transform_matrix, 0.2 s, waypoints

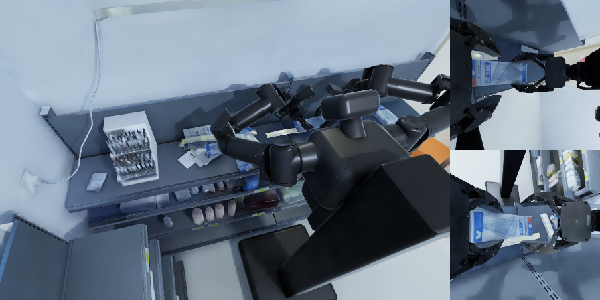R 345 -171 151, 6 47 -88, 99 -13 -1, 76. L 343 -119 163, -11 -75 -65, -99 14 0, 103. Camera -367 512 1027, 59 -14 -80, -23 -97 0
right matrix: 0.120 0.991 0.057 0.345 0.873 -0.133 0.470 -0.171 0.473 -0.007 -0.881 0.151; gripper: 0.076
left matrix: -0.090 -0.990 -0.106 0.343 -0.649 0.139 -0.748 -0.119 0.756 0.001 -0.655 0.163; gripper: 0.103

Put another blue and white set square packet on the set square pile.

right matrix: 0.120 0.991 0.063 0.345 0.871 -0.136 0.471 -0.207 0.476 -0.002 -0.880 0.180; gripper: 0.062
left matrix: -0.093 -0.991 -0.093 0.348 -0.653 0.131 -0.746 -0.102 0.752 -0.009 -0.659 0.207
